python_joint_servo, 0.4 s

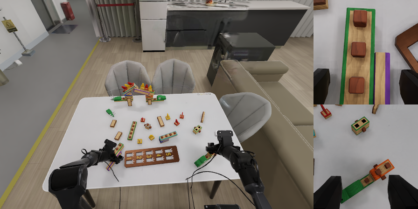R joints -3 55 -46 0 43 0, 270 -304 233, 67 -4 -74, -4 -100 1, 50. L joints 8 101 -39 -68 20 99, 339 270 17, 43 -25 -87, -50 -87 0, 80. Camera -68 23 907, 69 -3 -72, -5 -100 0
right.servo_j([-0.056, 0.956, -0.795, -0.001, 0.749, -0.009])
right.gripper.move(0.050)
left.servo_j([0.143, 1.764, -0.679, -1.181, 0.343, 1.730])
left.gripper.move(0.080)

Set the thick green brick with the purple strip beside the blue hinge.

right.gripper.move(0.051)
left.servo_j([0.139, 1.764, -0.682, -1.181, 0.340, 1.733])
